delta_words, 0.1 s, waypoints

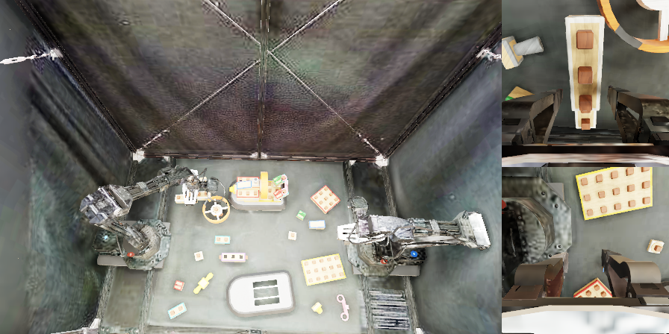R 360 1030 210, 0 100 0, -100 0 2, 40. L -262 1172 436, -8 100 -1, 2 -1 -100, 52. Camera 1228, 0 90 44, 100 0 0

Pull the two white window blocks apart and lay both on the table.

R right 0 tipaway 0 open 1 L down 6 tipaway 1 tipright 1 open 1
